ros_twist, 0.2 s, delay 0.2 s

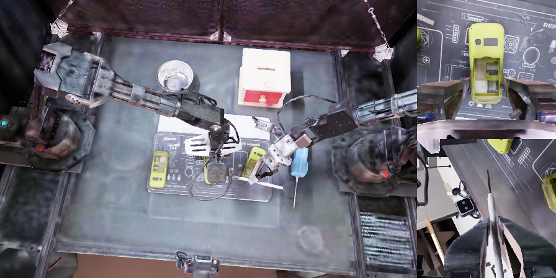R -96 -116 92, -50 67 -55, 33 -44 -84, 7. L -21 2 35, -11 2 -99, -18 98 4, 46. Camera -293 4 865, 37 1 -93, 7 -100 2

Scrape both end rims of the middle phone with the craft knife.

right_twist: {linear: {x: 0.051, y: 0.107, z: -0.063}, angular: {x: -0.14, y: 0.00, z: -0.11}}
right_gripper: {position: 0.000}
left_twist: {linear: {x: -0.022, y: 0.088, z: -0.001}, angular: {x: -0.09, y: -0.03, z: 1.86}}
left_gripper: {position: 0.001}
